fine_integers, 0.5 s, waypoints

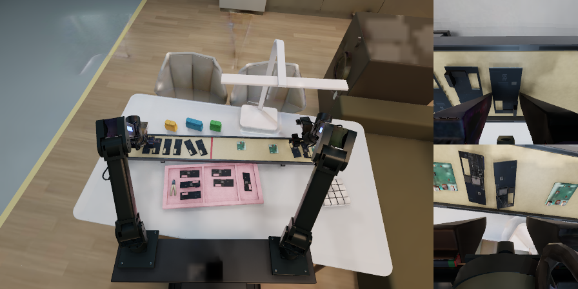R 492 -399 136, 42 7 -91, -17 99 0, 52. L 493 365 57, 34 -1 -94, 0 100 -1, 36. Camera -151 -13 1073, 55 2 -84, 4 -100 0
49153,-39871,13606,-2323,26973,487,5150,49254,36484,5733,6,27929,-78,3649

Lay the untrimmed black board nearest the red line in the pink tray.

49325,-40040,8001,-2322,26954,480,5224,49243,36582,6000,6,27925,28,5149
